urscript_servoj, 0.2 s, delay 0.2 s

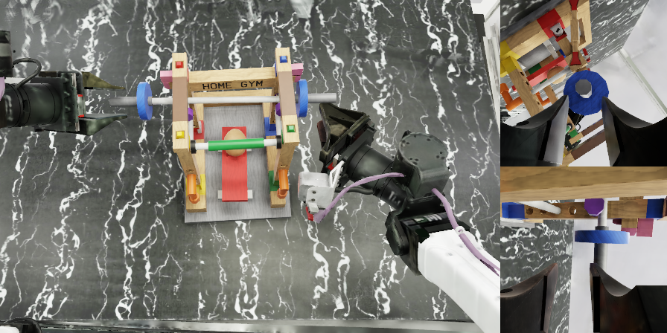R joints 14 83 31 34 -37 -89, 377 -141 166, 61 76 -25, 32 6 95, 34. L joints 0 89 69 -37 29 -94, 378 187 198, 47 -49 -73, 85 4 52, 33. Camera 61 -27 803, 34 0 -94, 4 -100 2
servoj([0.2458, 1.4488, 0.5371, 0.5922, -0.6371, -1.5519]) # right
rq_move(160) # right
servoj([-0.0071, 1.5522, 1.2094, -0.6408, 0.5081, -1.6388]) # left
rq_move(162) # left

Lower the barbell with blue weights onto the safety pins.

servoj([0.2607, 1.4802, 0.5889, 0.6514, -0.6001, -1.5274]) # right
rq_move(159) # right
servoj([-0.0186, 1.5916, 1.2028, -0.6066, 0.4982, -1.6619]) # left
rq_move(160) # left
